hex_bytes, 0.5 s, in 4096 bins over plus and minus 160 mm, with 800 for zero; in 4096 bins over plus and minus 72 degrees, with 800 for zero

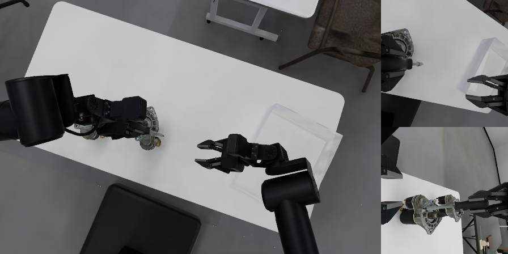R 29 872 12, -86 51 5, 16 17 97, 34. L -150 823 84, 45 89 -11, 0 -12 -99, 23. Camera 1156, 0 99 10, 100 0 0

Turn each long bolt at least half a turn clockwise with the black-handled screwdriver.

8017F9808800800800ABE8D46765AA8A560978DFFF
